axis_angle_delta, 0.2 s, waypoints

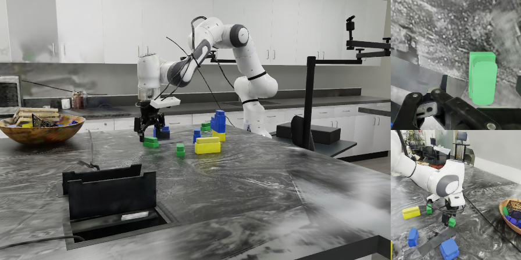R 653 -84 25, -2 0 -100, 100 6 -2, 88. Camera 1552 961 325, -73 -65 -18, -67 75 1

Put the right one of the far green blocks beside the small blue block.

position: 0.1 0.1 -0.6; rotation: -0.05 -0.99 -0.10 1.3
